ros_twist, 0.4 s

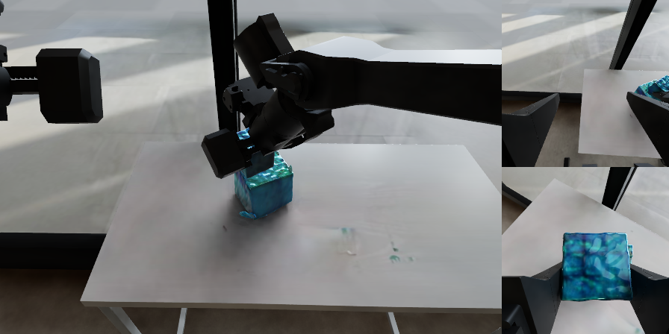R 440 15 147, 48 27 -84, 49 -87 0, 52. L 353 254 311, 78 1 -63, 0 -100 -1, 86. Camera 52 38 493, 71 -4 -70, -5 -100 0

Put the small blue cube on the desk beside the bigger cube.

right_twist: {linear: {x: -0.167, y: -0.048, z: -0.029}, angular: {x: -0.01, y: -0.02, z: -0.24}}
right_gripper: {position: 0.011}
left_twist: {linear: {x: 0.000, y: 0.000, z: 0.000}, angular: {x: 0.00, y: 0.00, z: 0.00}}
left_gripper: {position: 0.086}
